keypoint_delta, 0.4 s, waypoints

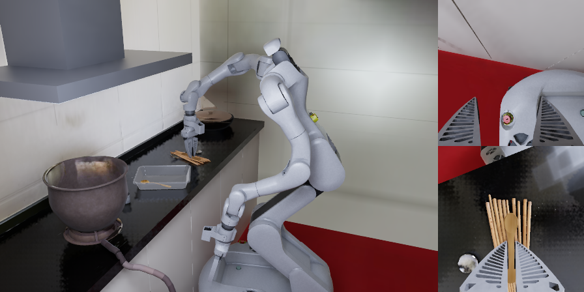R -156 806 2061, 1 100 0, -68 1 -73, 13. L -27 1117 1440, -26 97 4, 17 1 98, 119. Base. Camera 832, 0 34 94, 100 0 0

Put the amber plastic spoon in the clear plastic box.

R485417463492500486508499506 L500500500500500500500500500 B500500500
